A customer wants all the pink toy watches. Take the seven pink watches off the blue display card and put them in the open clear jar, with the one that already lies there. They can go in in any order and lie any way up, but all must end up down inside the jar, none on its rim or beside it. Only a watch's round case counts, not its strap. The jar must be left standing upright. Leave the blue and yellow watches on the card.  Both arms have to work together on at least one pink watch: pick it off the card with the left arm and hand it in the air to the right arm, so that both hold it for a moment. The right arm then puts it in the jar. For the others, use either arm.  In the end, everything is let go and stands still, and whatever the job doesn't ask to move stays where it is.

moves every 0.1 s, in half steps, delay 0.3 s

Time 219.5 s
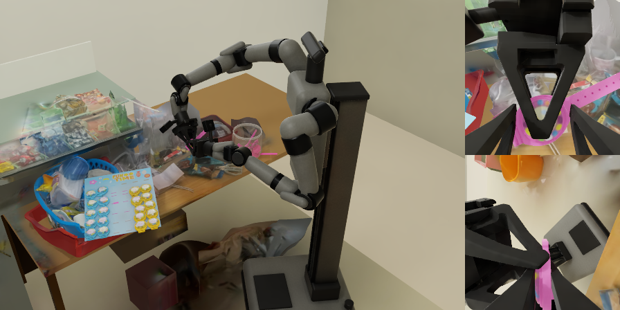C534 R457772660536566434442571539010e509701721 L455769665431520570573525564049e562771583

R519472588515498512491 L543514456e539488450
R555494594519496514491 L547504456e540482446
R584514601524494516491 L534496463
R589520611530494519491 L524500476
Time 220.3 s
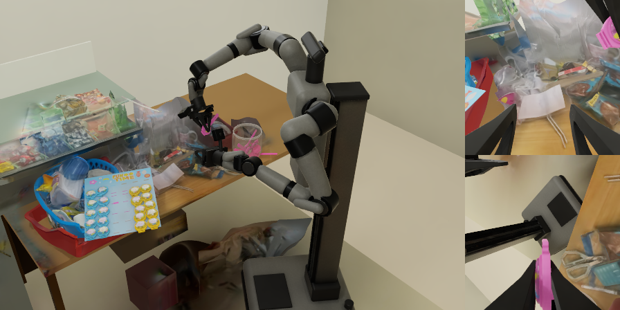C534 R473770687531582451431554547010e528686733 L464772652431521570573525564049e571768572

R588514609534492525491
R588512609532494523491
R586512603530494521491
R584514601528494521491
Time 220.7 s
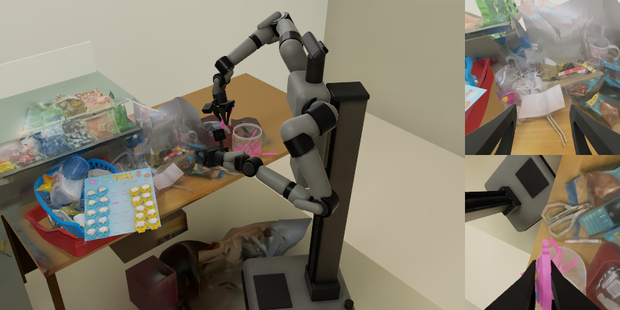C534 R492775707518595474419530551010e549674737 L465772652431520570572525564049e571767569

R569524579521496516491 Le484488478
R554532562515498512491 Le480486476
R525532531509498507491 L498504498
R515530514
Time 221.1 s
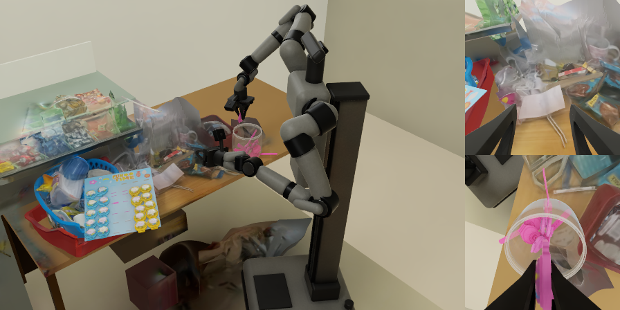C534 R509778726505600494414508550010e567667734 L465771652431519570572524565049e571767569

R502514504
R502508498
R504504498
R504502498
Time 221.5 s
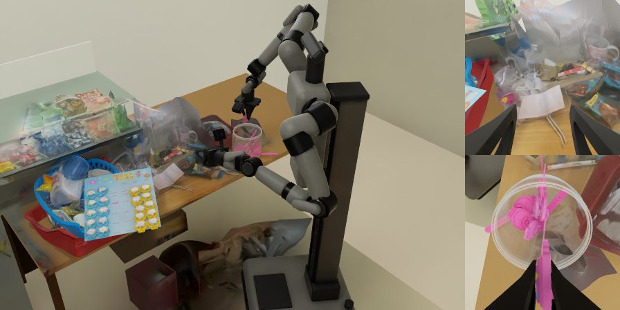C534 R513783733501600500413501550010e569666733 L465772652431520570573525564049e569766567

R502502498
hold
hold
hold
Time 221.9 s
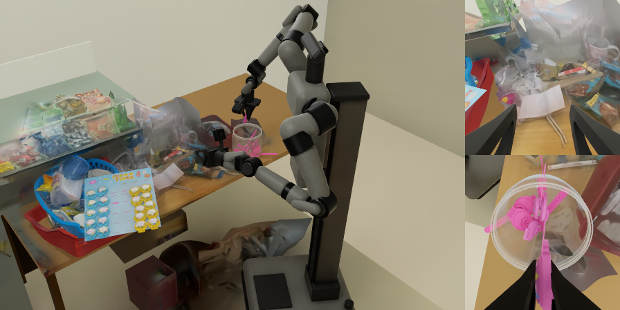C534 R513784733501600500413501550010e569667734 L465772652431520570572525564049e569765566

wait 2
R500514500
R500526500
R502560498
R502584498
R505604494
R501608494
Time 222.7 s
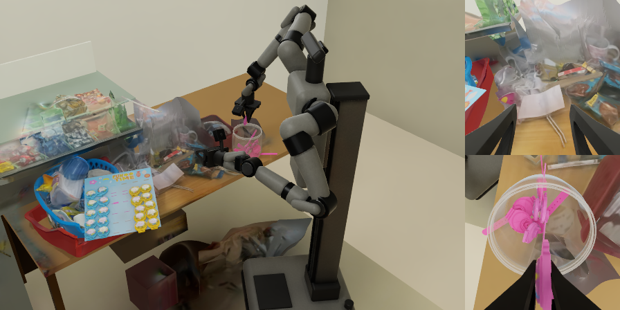C534 R513788733500600500413500550010e565669735 L465772652431520570572525564049e569765566

R496594496
R492576497
R482548500
R486532501
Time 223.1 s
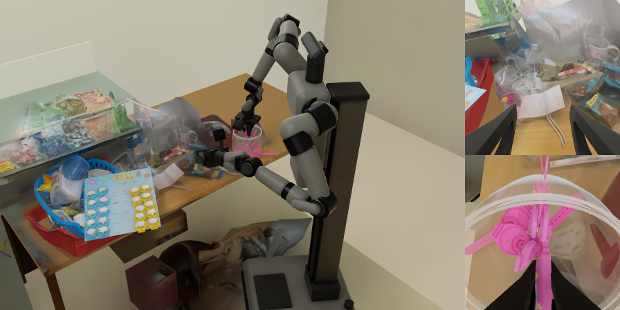C534 R514808733501600500414501550010e551679739 L465772652431520570572525564049e569765566

R490514499500498502514
R490504501502500504511
R490498501502500502509
R494498501
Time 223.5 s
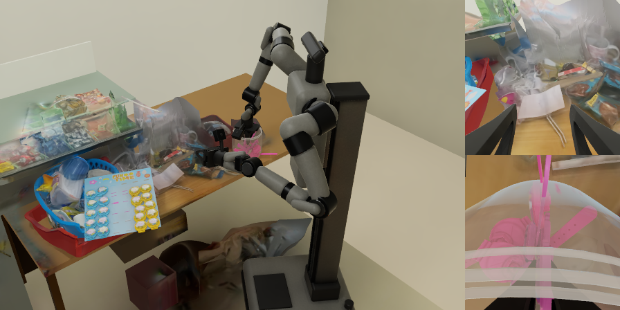C534 R513817733502600500413502550010e544687739 L465772652431520570572525564049e569765566

R494498499
R494498501
R506496497
R519492490
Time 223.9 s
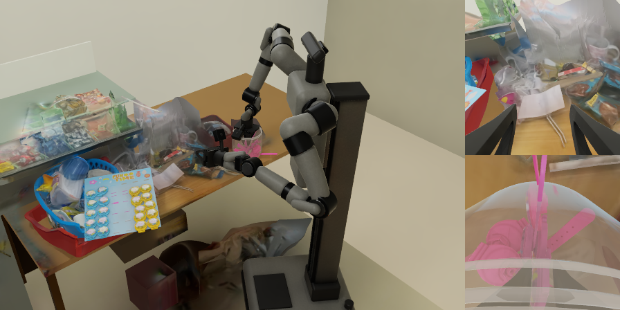C534 R513817733500600500413500549019e544688739 L465772652431520570572525564049e569765566

R517480490
R512472505
R497440512
R495412510
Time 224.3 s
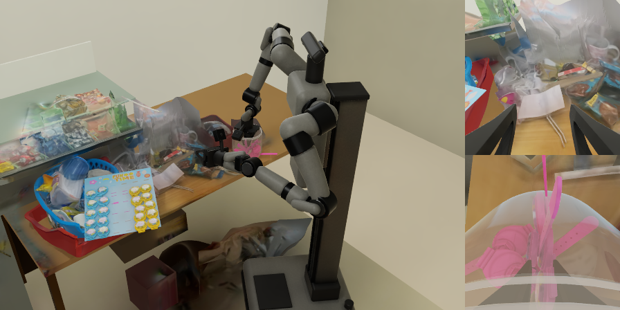C534 R514817731501600499413501549019e545687739 L465772652431520570572525564049e569765566

R497392510
R496384516
R497398512
R499412512
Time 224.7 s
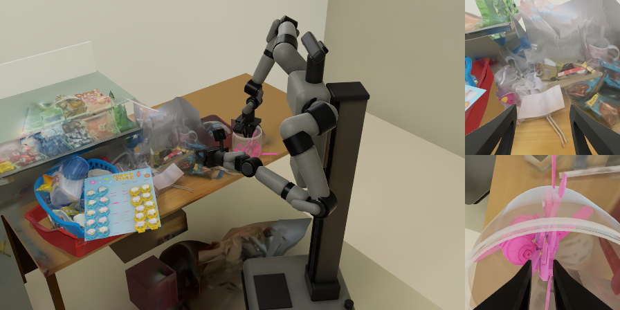C534 R515805730501600499413502549019e553678738 L465772652431520570572525564049e569765566

R499440510
R497458510
R497480508
R497490506
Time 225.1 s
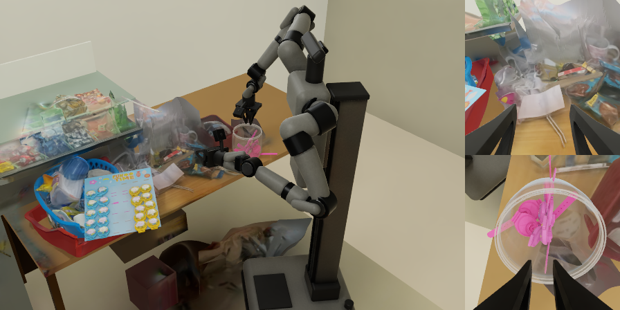C534 R515787731502600499413502549019e567668734 L465772652431520570572525564049e569765566

R497496506
R499496506
R498496504
R497496506
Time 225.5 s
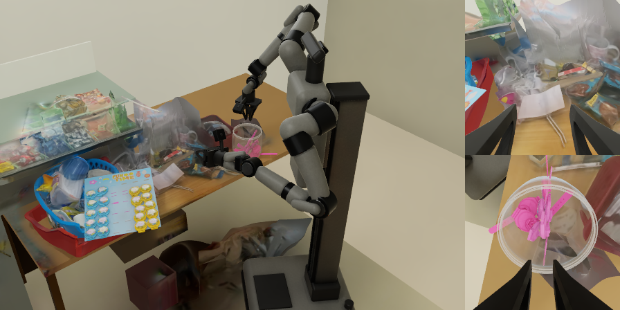C534 R514783731501600499413502550019e570666733 L465772652431520570572525564049e569765566

R500496504
hold
hold
hold
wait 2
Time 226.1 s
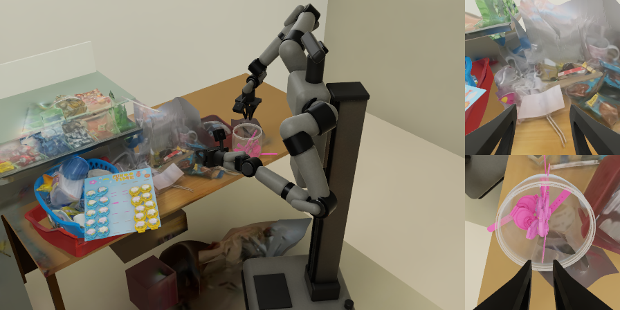C534 R514783732501600500413501550019e570666733 L465772652431520570572525564049e569765566

hold
hold
hold
hold
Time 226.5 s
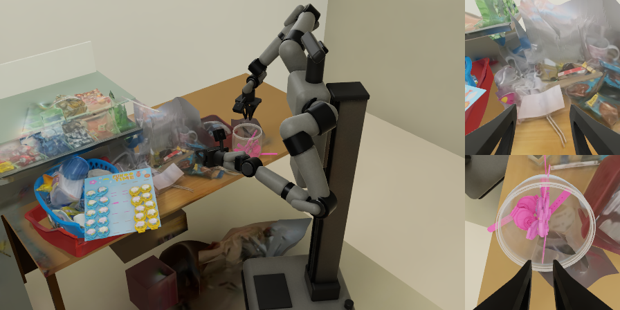C534 R514783732501600500413501550019e570666733 L465772652431520570572525564049e569765566

hold
hold
hold
hold
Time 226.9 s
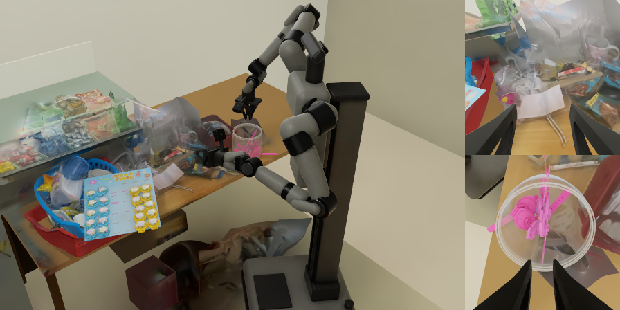C534 R514783732501600500413501550019e571666733 L465772652431520570572525564049e569765566

hold
hold
hold
hold
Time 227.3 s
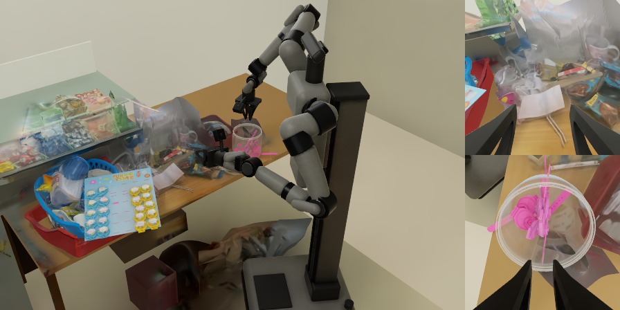C534 R514783732501600500413501550019e571666733 L465772652431520570572525564049e569765566

done
